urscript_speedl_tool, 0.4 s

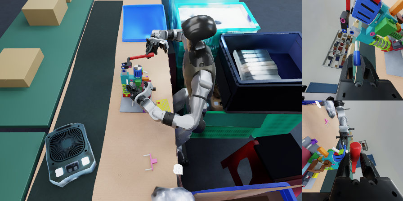R -15 676 821, -29 6 -95, -25 -97 1, 20. L -108 755 675, -61 9 78, 33 93 16, 15. Camera 948, 0 79 61, 100 0 0

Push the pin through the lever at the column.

speedl(in_tool([0.000, 0.000, 0.000, 0.00, 0.00, 0.00]), a=5) # right
rq_move(255) # right
speedl(in_tool([0.006, -0.015, 0.028, -0.09, 0.11, 0.15]), a=5) # left
rq_move(255) # left
